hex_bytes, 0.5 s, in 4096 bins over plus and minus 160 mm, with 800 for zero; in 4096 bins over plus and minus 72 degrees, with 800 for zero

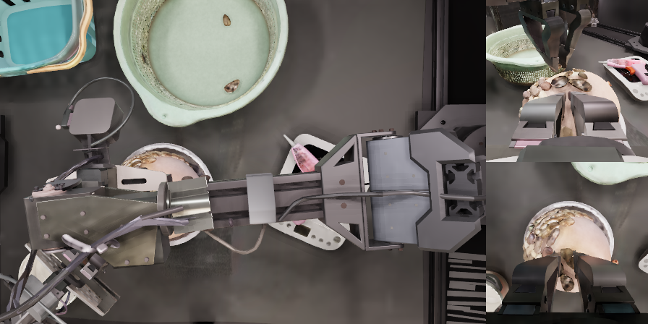R -194 529 -51, -1 100 10, 100 1 7, 13. L -227 536 -107, 63 27 72, 75 0 -66, 2. Camera 689, -8 100 -3, 100 8 0

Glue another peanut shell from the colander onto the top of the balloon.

7F37FF875800800800E5E8067FB7FD8027FB801F4F
